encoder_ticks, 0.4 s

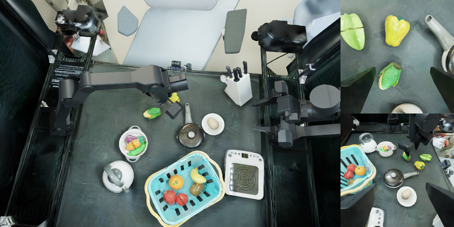R joints 4 37 64 -62 1 1, 5 -263 301, 3 81 -58, 100 -3 1, 69. L joints 7 122 110 -71 -2 -34, 106 34 106, 6 -11 -99, -68 -73 4, 81. Camera -202 -8 928, 31 1 -95, 5 -100 0
2095,2475,2780,1339,2062,2054,69,2125,3439,3296,1244,2024,1662,81

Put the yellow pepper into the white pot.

2095,2475,2780,1339,2062,2054,69,2172,3577,3445,1232,2004,1687,78
